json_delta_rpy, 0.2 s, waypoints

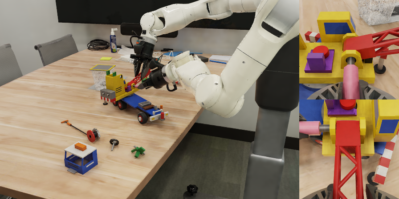R 557 -162 108, 10 43 -90, 97 -25 -1, 24. L 518 -77 88, 84 -21 -51, -25 -97 -1, 14. Camera 47 1043 529, 33 -86 -38, -93 -36 -1

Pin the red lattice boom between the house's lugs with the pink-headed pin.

{"right": {"position": {"x": -0.1, "y": 0.6, "z": 1.3}, "rotation": {"roll": -1.0, "pitch": 0.1, "yaw": -0.1}, "grip": 0.14}, "left": {"position": {"x": 4.9, "y": -1.5, "z": 0.8}, "rotation": {"roll": 0.0, "pitch": -0.1, "yaw": 0.0}, "grip": 0.00}}
